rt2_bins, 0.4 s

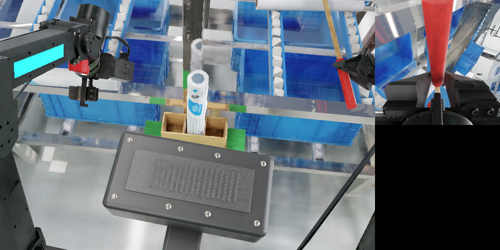R 561 -288 10, 34 75 -56, -4 61 79, 20. L 425 294 24, 28 28 -92, 94 11 32, 70. Camera 6 -24 767, 41 8 -91, 19 -98 0

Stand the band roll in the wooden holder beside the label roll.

0 128 128 128 128 128 128 255 132 132 122 130 129 125 46
